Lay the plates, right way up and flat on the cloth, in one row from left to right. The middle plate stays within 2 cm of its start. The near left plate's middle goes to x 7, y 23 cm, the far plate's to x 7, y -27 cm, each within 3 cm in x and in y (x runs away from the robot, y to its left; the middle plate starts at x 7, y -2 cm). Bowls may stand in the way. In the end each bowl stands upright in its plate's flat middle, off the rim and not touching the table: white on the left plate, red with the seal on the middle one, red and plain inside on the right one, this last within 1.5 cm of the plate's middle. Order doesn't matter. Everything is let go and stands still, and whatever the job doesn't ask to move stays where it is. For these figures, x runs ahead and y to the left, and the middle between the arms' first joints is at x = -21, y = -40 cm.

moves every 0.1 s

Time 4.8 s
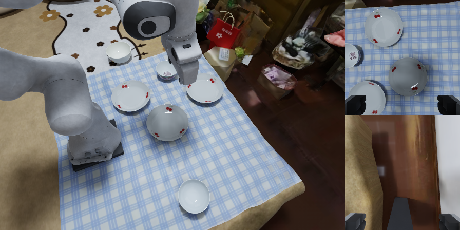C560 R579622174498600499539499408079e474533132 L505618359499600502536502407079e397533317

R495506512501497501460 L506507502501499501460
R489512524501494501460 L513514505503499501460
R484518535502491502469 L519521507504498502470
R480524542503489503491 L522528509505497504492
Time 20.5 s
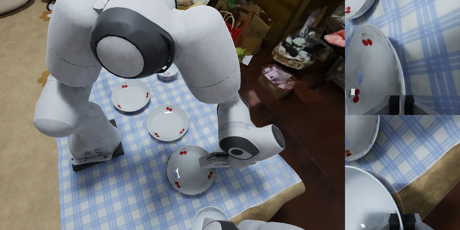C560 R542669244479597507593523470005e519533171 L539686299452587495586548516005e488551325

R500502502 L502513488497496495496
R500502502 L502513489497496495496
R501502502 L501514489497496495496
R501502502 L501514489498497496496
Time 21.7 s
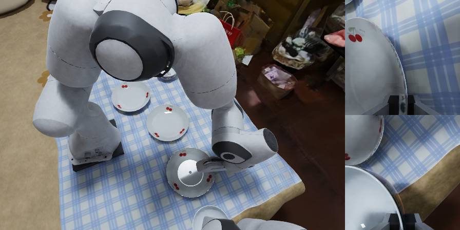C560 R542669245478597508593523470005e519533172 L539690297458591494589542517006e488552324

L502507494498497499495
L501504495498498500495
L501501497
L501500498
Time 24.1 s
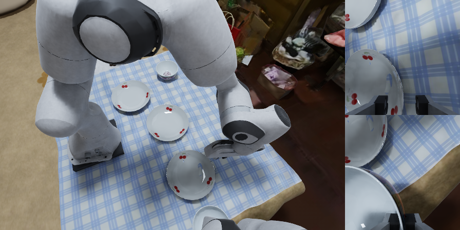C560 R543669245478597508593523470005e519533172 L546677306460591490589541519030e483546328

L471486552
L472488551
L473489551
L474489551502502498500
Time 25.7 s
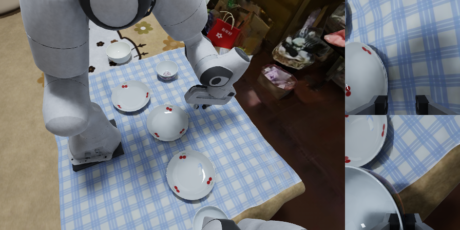C560 R542669245478597507593523470005e519533172 L531676363463592489590538521030e474540343

L473489547503504499500
L474489546503503499500
L474489546503503500500
L475489546503503500500
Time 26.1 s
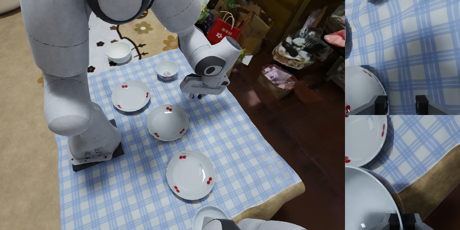C560 R542669245478597507593523470005e519533172 L527676376464593489591537520030e472540347

L476489546503503500500
R496500514 L478490547503503500500
R493500528 L479490548503503500500
R490500542 L480491548503503500500
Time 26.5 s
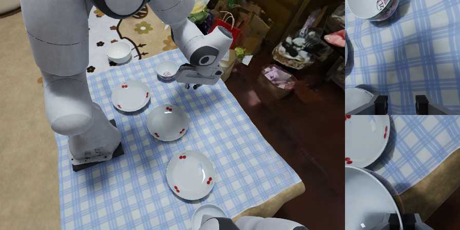C560 R541668247479598507593522471005e519534172 L523675389466594490591535521030e471540350

R488502551 L481493548502503501500
R489506555 L481495548502503501500
R490509556 L481497548502503501500
R492512556 L481499550502503502500
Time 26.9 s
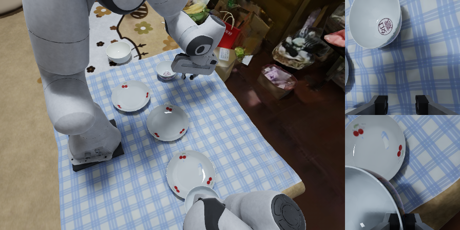C560 R537666261480598508593522471005e520536178 L519673402468594490592533521030e470541354

R492513556499502502495 L481500551502503502500
R492513555 L481500551502503503500
R494513547 L483500543502503503500
R495516542 L485502537502503503500
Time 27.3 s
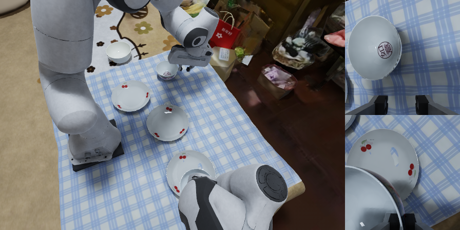C560 R534667273479597508593522471005e522540184 L516674415469595490592532521030e471543358

R497518536 L486503531502503503500
R498518532 L487503528502503503500
R498518528 L487502525502503503500
R498516525 L488502522502503503500
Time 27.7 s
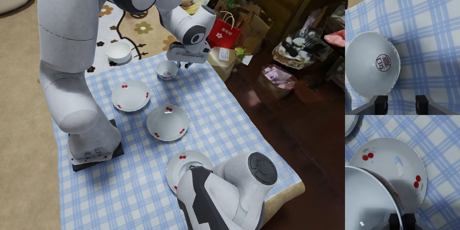C560 R532670281479597508593523471005e524545190 L514676423469595491592532521030e472546362

R499514522 L488501519502503503500
R499512519 L489500517502503503500
R500511518 L489499516502503503500
R499511517 L489498516502503503500
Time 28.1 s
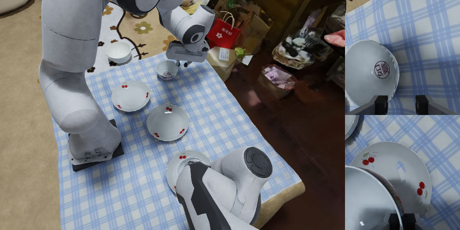C560 R531672285479597507593523471005e525547193 L514677426469595491592532521030e473548364

R499511517 L488498516502503503500
R499510515 L489498514501503503500
R500509513 L489497511501503503500
R501508511 L490497508501503503500
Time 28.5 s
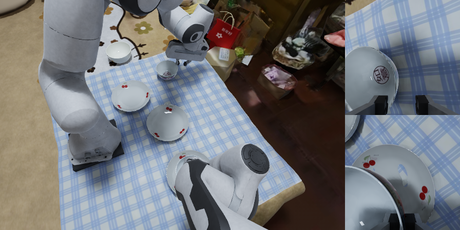C560 R531673287478597507593523471005e525548195 L513678428469595491592532520030e473549365

R502508509 L490496506501502503500
R502507508 L490495506502502503500
R501507508 L491495505502502503500
R500507507 L491495505501502502500
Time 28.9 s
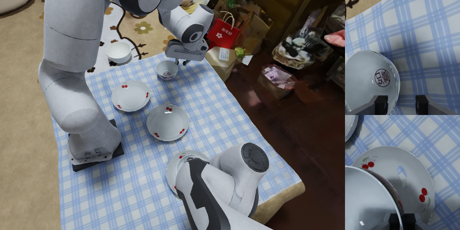C560 R531674288479597507593523470005e525549196 L512678429468594492592533519030e473549365

R500505506 L494495502
R500503504 L496496500
L498496498
L499496498
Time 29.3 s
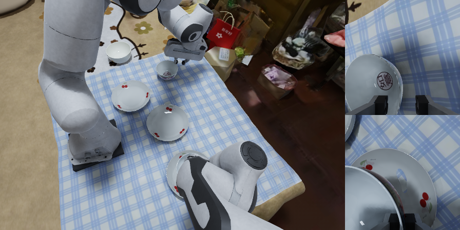C560 R531676289478597507592523469005e526551197 L511678430467594493592534519030e473549365

R499497499 L499496498
R499498498 L500496498
R499498498 L500497498
R499498498 L499498498
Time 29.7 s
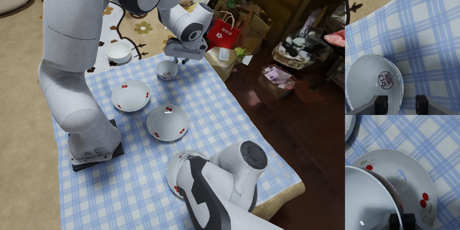C560 R532675289478597507592523469005e526551197 L511677430467594493592534519030e473548365

R499498498 L499500498
R499498498 L499501498
R499498498 L499501498
R499498498 L499501498
R500498498 L499501498
R500498497
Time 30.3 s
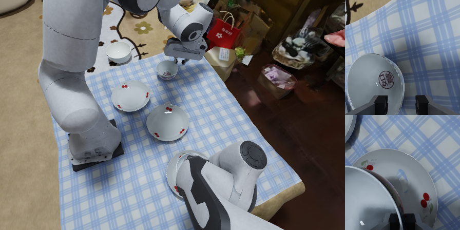C560 R531675289478597507592523469005e526551197 L511677430466594493592535519030e473548365

R500498497
R500498497
R500498497
R500498497
R500498497
R500499497
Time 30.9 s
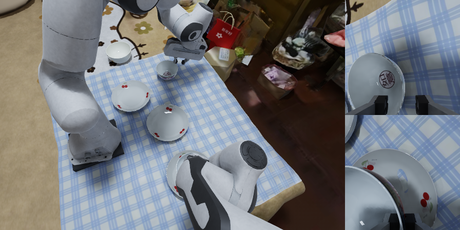C560 R531675289478597507592523469005e526551197 L510677430466594493592534519030e473548365

R500500498
hold
hold
hold
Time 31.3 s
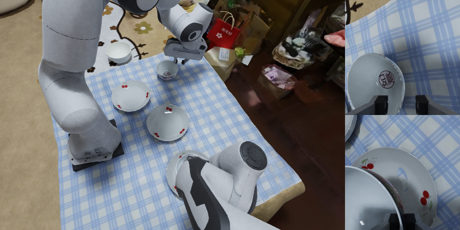C560 R531675289478597507592523469005e526550197 L511677430467594493592534519030e473548365

hold
R501509501 L498509499
R501516501 L496516499
R501522502 L494521499
R501525504 L494523500
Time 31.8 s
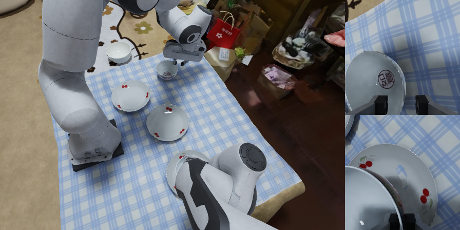C560 R531676287478597506592523469005e526551197 L509679429467594493592533518030e473548365

R502527506 L495523502
R502526507 L496521504
R502524508 L497519505
R503522509 L497518505
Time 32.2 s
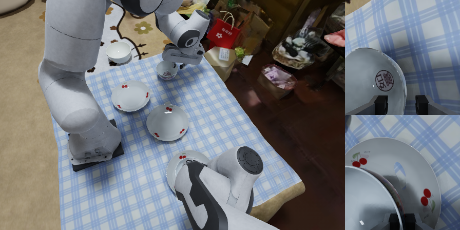C560 R530680287478597506592523469005e527552198 L508683428467594493592534518030e474549366

R503521509 L497518505
R503521510 L496518505
R503518510 L497515505
R503516511 L498512505
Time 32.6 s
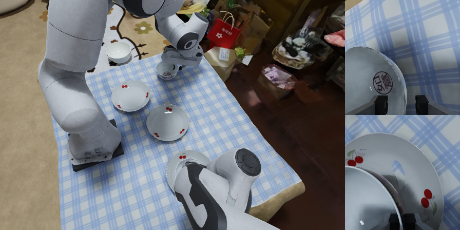C560 R530683286478597506592523469005e527554199 L507686428467594493592534518030e475551367

R504513511 L499509505
R504512511 L500508505
R504512511 L500507505
R504512511 L502506505
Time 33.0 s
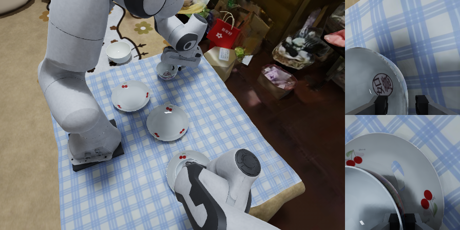C560 R530683286478597506592523469005e528554200 L506687428467594493592534518030e475551367

R503511510 L503504504
R502509509 L504502503
R501506506 L504500501
R500502504 L503499500
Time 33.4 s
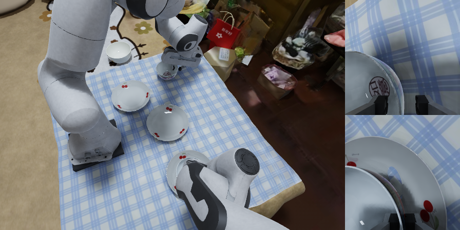C560 R531687289478597507592523469005e529557202 L507688429467594494592534518030e476553368

R499498501
R498498499
R499498498 L499499498
R500498497 L499499498
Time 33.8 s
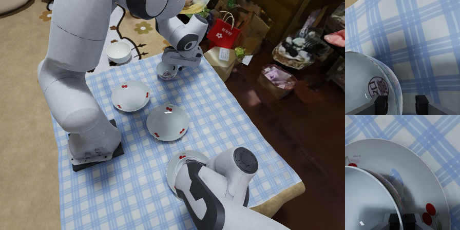C560 R531687290478597507592523469005e528558202 L507688430467594494592534518030e476553368

R501498497 L499499498
R501498497
R501498497
R501498497
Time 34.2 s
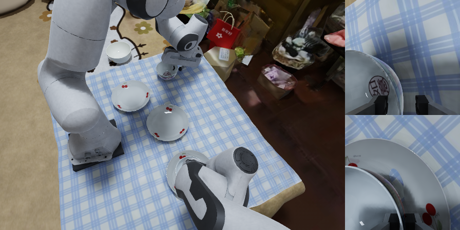C560 R531687290478597507592523469005e528558202 L507688429467594493592534519030e476553368

R501498497
R501498497499500500525 L500499500500500500470
R500498497499500500525 L500499500500500500470
R500498497499500500521 L500499500500500500487
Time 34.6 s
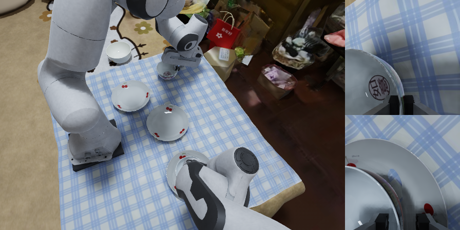C560 R532687290479597507592523469030e529558202 L507688429467594493592534519005e476553368

R498498498
R498498498
R497498498
R498499498
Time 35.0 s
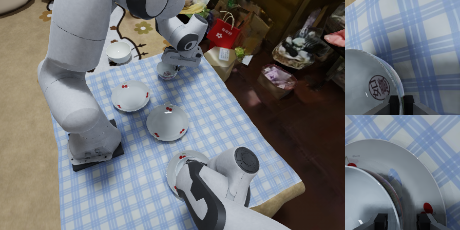C560 R532686290478597507592523469031e528557202 L507688429467594493592534519005e476552368

R503477496 L500479500
R508455495 L500459500
R514439480 L500443483
R519432465 L500432466
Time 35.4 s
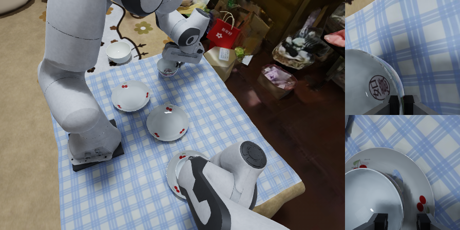C560 R534676289479598506593522470031e527551197 L508680429467594491592535519005e473549366

R517443460 L497447466
R511459462 L494467471
R505475471 L491486481503500501496
R501486480 L489498490503499502496
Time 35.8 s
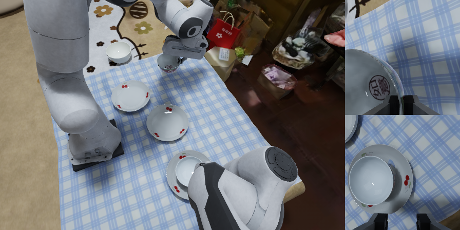C560 R539661278480598506593520470031e523541185 L510668422468594490593533517005e466541359

R499492487 L490502495503499503496
R499494491 L493502497504499502496
R500493493 L495500499504500502496
R501492493 L497499500503501501496
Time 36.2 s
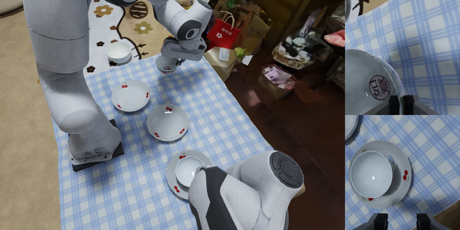C560 R539659275480598505593520470031e522539182 L508670421467594491592534519005e466541359

R501491493 L499497500
R501491493 L499497500
R501493495 L499497500
R500495497 L499498500
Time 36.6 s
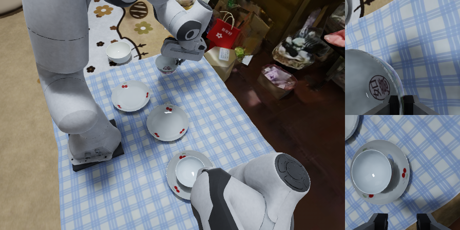C560 R540657274480598505593520470031e521538180 L507669421466594493592534519005e466541358

R499497498
R498499499
hold
hold
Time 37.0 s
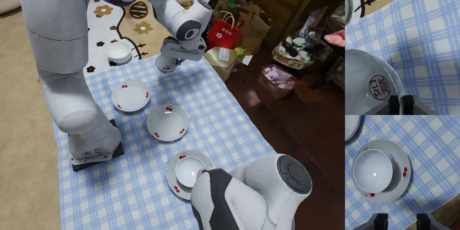C560 R539657273479598506593522469031e521537180 L507669421466594493592534519005e466540358

hold
hold
hold
hold
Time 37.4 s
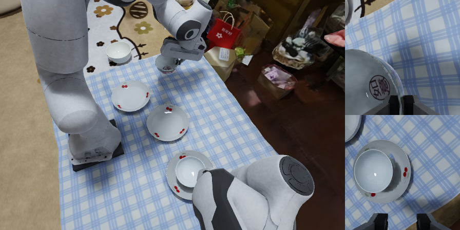C560 R539657273478597506592523469031e521537179 L507669420466594493592534519005e466540358

hold
L501500486500498500496
L501500471
L501500457500496500496
L502498448500496500496
L502496445500495499496
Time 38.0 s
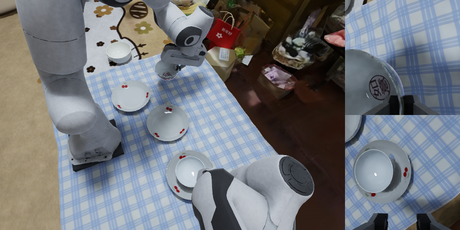C560 R539657273478597506592523469031e521537179 L508670410465593492591536522005e465538354

L501495446500495499496
L500495447500495498496
L500496448499495498496
L500496448499494498496
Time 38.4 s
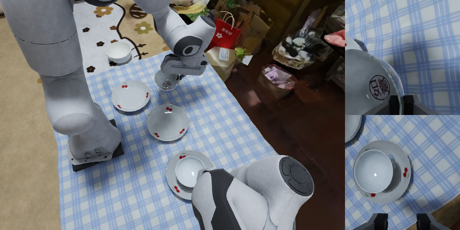C560 R539657273478597507592523469031e521537179 L508670395465593492590536525005e461535349

L501496448499494498496
L502496447499493498496
L502496446498493498496
L503497445498493498496
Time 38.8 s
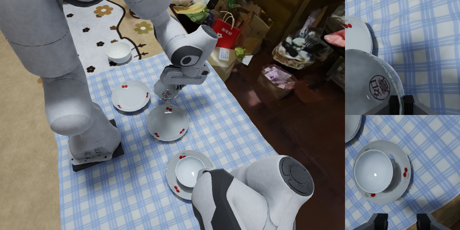C560 R539657273478597507592523469031e521537179 L507670381465593492589536528005e458532345

L503498446498493498496
L503504447498493498496
L502510448497494498496
L502515451497494498496
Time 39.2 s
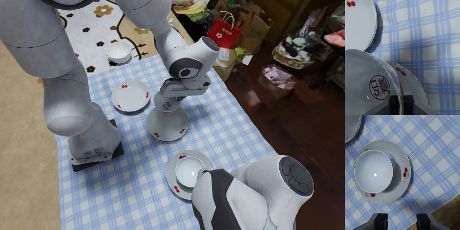C560 R539657273478597507592523469031e521537179 L508672366466594491588535531005e457531341

L502514460498495498496
L503518471498495499496
L504521481498496499496
L504524487498496499496
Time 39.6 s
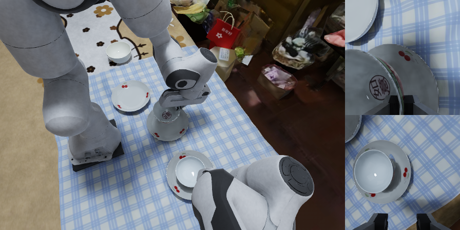C560 R539657273478597507592523469031e521537179 L507675359468594490588533533005e458531339

L505525489497496500496
L505524490497496501496
L506521490497497501496
L507519491498497501496
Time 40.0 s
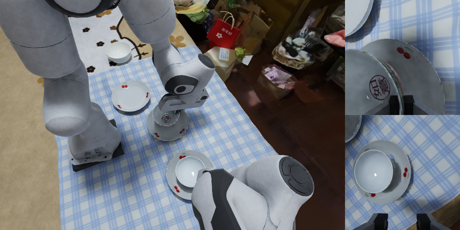C560 R539657273478597507592523469031e521537179 L506680357468594490588533533005e462534340

L508517491498497500496
L508516491498497500496
L508516491498497500496
L508514492498497501496
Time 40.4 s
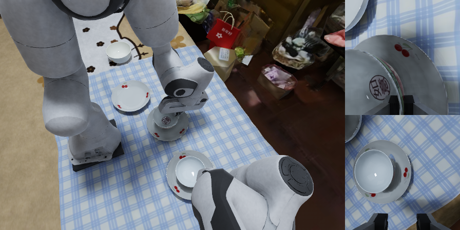C560 R539657273478597507592523469031e521537179 L506683356468594490589533533005e465535341

L508511493498496501496
L508509493498496501496
L509508494498496500496
L510507494498497500496
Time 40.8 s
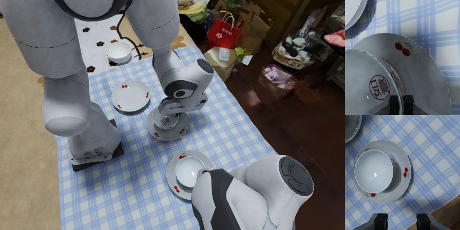C560 R539657273478597507592523469031e521537179 L506684356468594490588533533005e466535341

L509507494498497500496
L508507495498498500496
L506506498
L504504500
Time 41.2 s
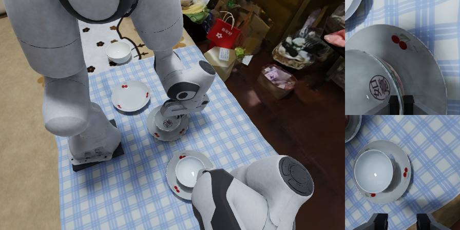C560 R539657273478597507592523469031e521537179 L508686354468594488587534535005e468536341

L502502501
L500499501
L499498501
L499498501
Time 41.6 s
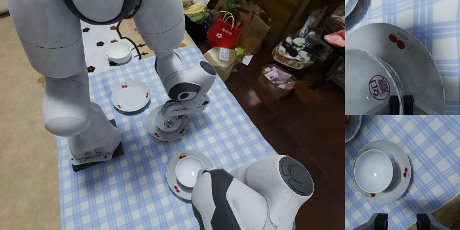C560 R539657273478597507592523469031e521537179 L509686354468594488587534535005e469537341

L499498501
L499498501
L499498501
L499498501
L499498501
L499498501
L499498501500499500526
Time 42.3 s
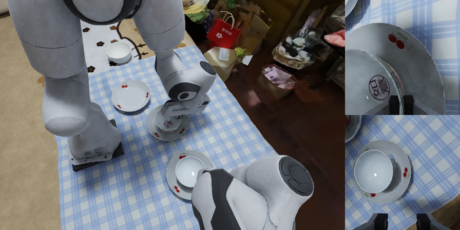C560 R539657273478597507592523469031e521537179 L509686354468594488588534534006e469537341

L499498501500499500526
L499498501500500500522
L499498501
L499498501
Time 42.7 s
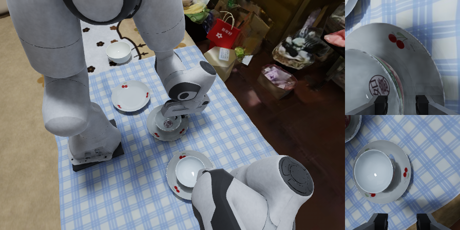C560 R539657273478597507592523469031e521537179 L509686354469594487588534535031e468537341

L499498501
L498499501
L505477504
L512456506
L499446520500500501500
L484444532
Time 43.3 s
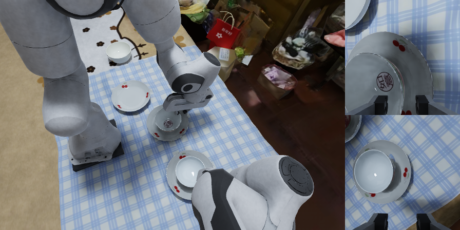C560 R539657273478597507592523469031e521537179 L510676357468594486587535535031e462533340

L471459538501501502500
L464476538
L462491533501502503500
L464500530501502504500
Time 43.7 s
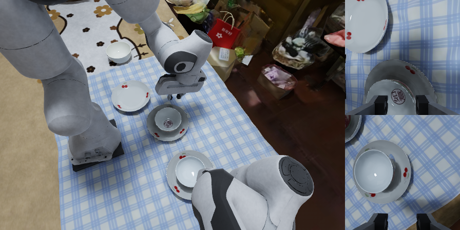C560 R539657273478597507592523469031e521537179 L502667368468593484586536536031e450529340

L466503529501502504500
L467503530501502504500
L468503531501503504500
L468503531501503504500
